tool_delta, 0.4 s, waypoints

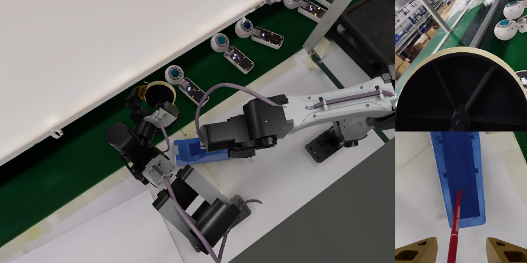R 103 723 148, -7 99 9, -2 -9 100, 38. L -109 750 276, 28 19 94, 74 59 -33, 88. Camera 896, 0 97 23, 100 0 0

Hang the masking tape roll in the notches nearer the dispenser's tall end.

R528535506527527510506 L500499500500499500488
